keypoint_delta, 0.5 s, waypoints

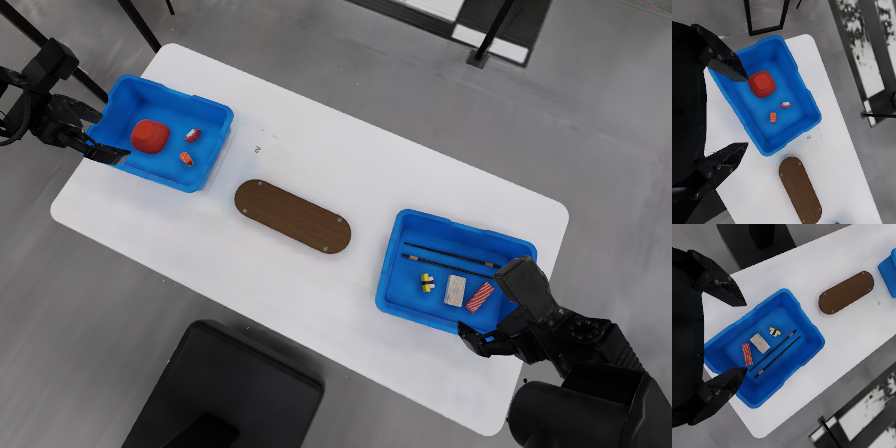R 264 645 1, -15 95 26, 82 -3 58, 104. L -460 643 342, 26 94 21, 64 0 -77, 104. Camera 820, -1 97 24, 100 1 0

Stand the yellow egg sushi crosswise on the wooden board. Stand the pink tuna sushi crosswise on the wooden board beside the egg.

R512505508506502477499508487 L497506516486506487488505489
